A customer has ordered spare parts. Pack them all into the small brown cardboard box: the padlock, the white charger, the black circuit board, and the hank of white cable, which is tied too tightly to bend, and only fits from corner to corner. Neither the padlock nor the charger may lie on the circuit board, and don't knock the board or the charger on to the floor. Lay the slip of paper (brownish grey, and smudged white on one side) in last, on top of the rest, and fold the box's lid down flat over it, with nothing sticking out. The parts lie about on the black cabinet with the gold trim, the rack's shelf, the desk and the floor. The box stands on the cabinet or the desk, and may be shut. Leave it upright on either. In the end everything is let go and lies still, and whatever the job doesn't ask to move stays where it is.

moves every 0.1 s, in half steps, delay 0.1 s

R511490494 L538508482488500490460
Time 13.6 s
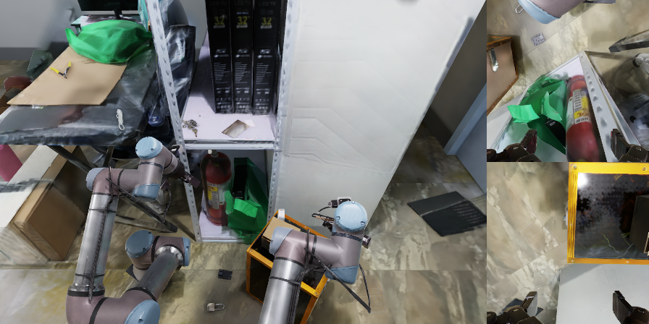C545 R587721381527589537418501558088 L446723445526589536418500557088

R521478488 L576516464475500477460
R532466482 L625524445460500465460
R539460478 L659530428448498457490
R542454476 L683532417439498454460
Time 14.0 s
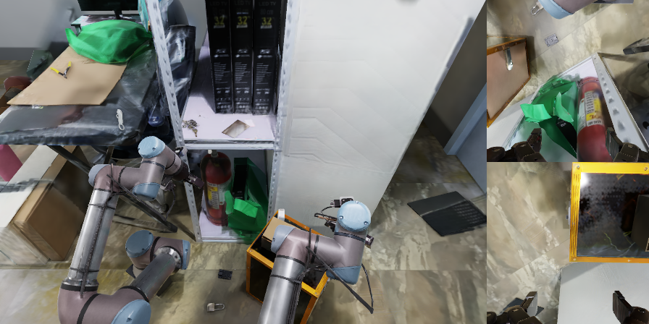C545 R589719380527589537418501558088 L454724442533590529419511557071

R546452475 L695532411434498453470
R547450472 L702532406433498454484
R547450472 L706532405431496457487
R544454476 L706534405432498459492
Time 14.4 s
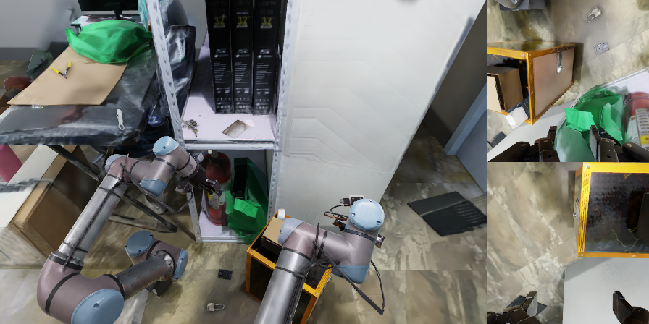C545 R594713377527589537418501558088 L477728432551586507423541549039

R541458477 L705536403433498460500
R530470483 L693544410439498467500
R519480489 L682550414445500471500
R511488494 L648554428459500481500
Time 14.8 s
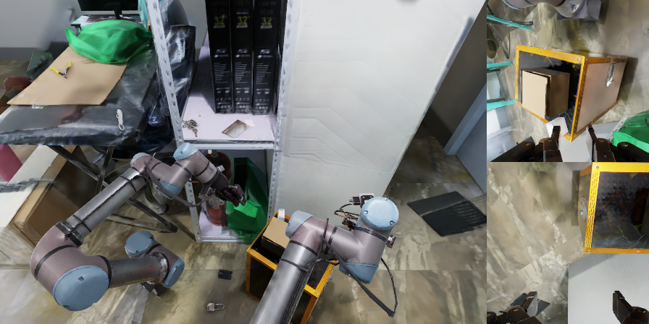C545 R599709374527589537418501558088 L501732421564575485432565534034

R506494498 L620554442472500487500
R504496499 L579542459483500493500
L548528474490500497500
L524516485
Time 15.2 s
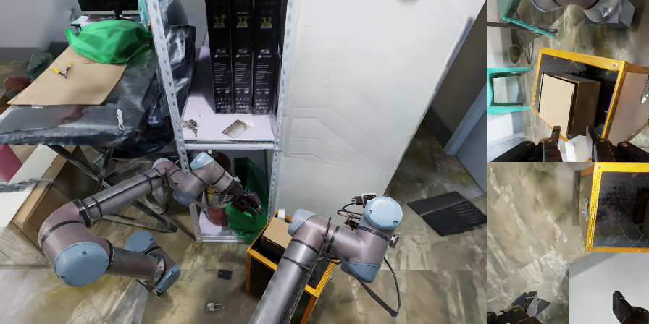C545 R600707374527589537418501558088 L517738414569568475437573524034

L513508493
L505504496
L502502499
hold
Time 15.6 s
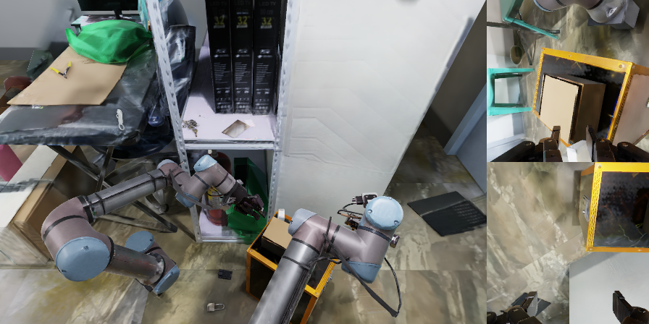C545 R600707373527589537418501558088 L519740413569567474437574523034

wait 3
L513512500500502500500
L527524499
L538532499500504500500
L544538497
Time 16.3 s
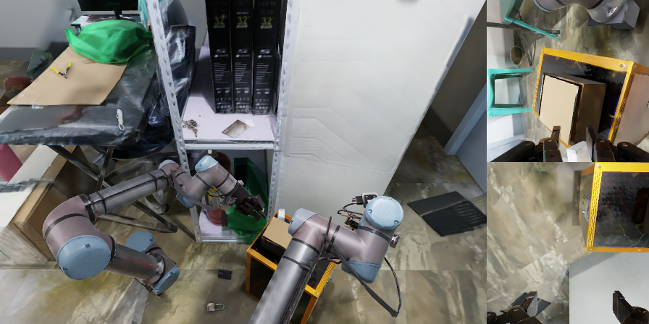C545 R600707373527589537418501558088 L520741413569567474437574523034

L544534493500504500500
L545528488
L540518486
L537510485
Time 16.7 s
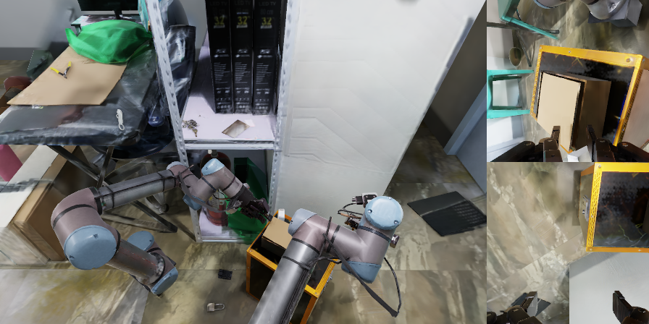C545 R600707374527589537418500558088 L526745412569567473437574524034

L531500487
L527494486
L525486487
L523480487
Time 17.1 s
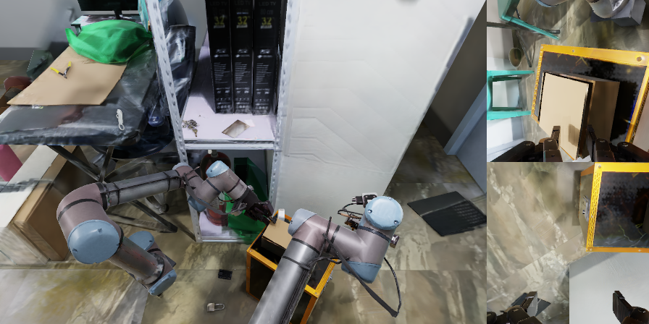C545 R600707373527589537418500558088 L529746410569567472437574524034

L524474485
L524472485
L526466482
L527462482503500501500
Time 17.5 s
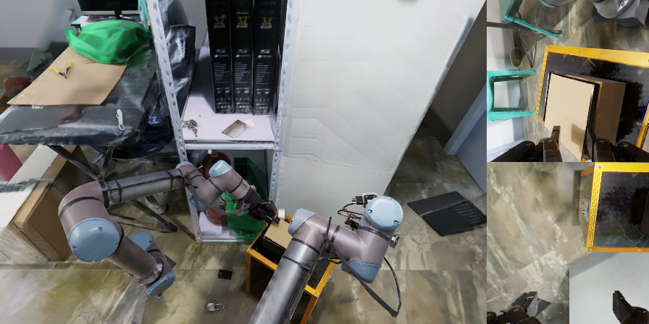C545 R600707373527589537418501558088 L532744408569567472437574524034

L527454482
L526450482
L527446482
L527444480501500504500
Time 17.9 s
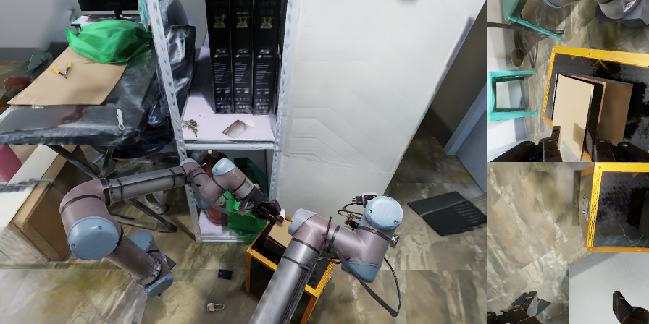C545 R600707373527589537418501558088 L535739406568568473437574525034

L532446478
L534446475
L539450473
L545452471
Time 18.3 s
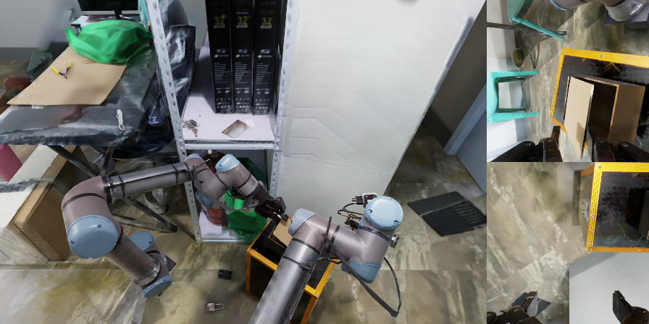C545 R600707373527589537418501558088 L539732404567569473436573525034

L534464477
L526474484
L516484490
L507492495
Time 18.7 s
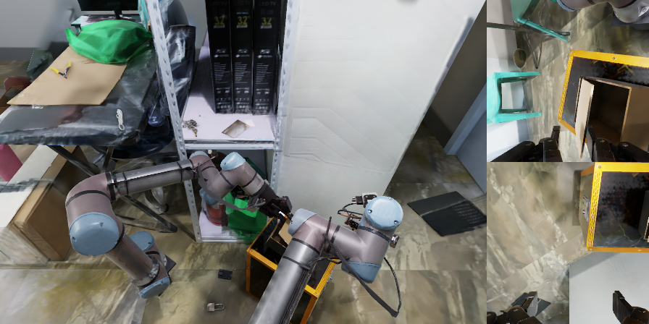C545 R600707373527589537418501558088 L543728401567569473436572525034

L504496499
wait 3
L493506505
L484514510
L476522515
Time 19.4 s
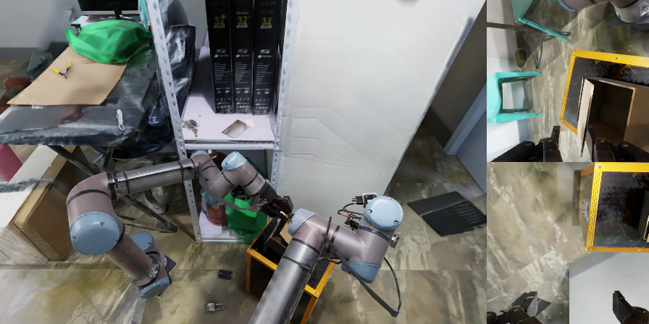C545 R600707373527589537418501558088 L544727401567569473436572525034

L468526518
L464528519
L463530522
R468506522490500501460 L462530520
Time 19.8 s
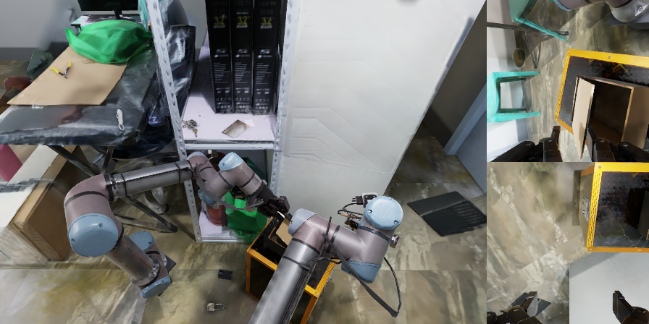C545 R600707373527589537418501558088 L540730403567569473436572525034

R435510544480498505460 L464530519
R395514569470498506460 L466528517
R364518589462498505490 L467526514
R345522600456500503460 L461522510499498496466
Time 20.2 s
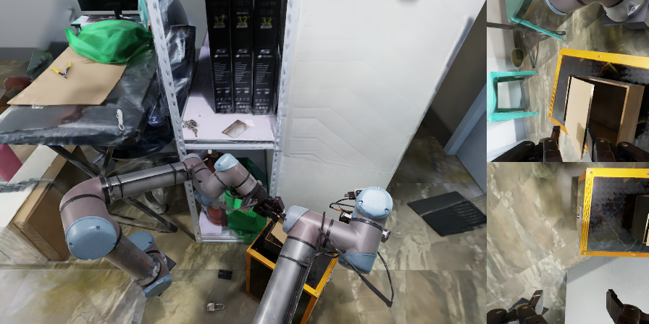C545 R594708378525592531418503557069 L536733405567569473436572525034

R332522605454500502473 L456520507498496494466
R325524603453500498486 L451524499496494489466
R322526602454500495487 L446530492494492483490
R319528599454500491495 L451542481492490477475
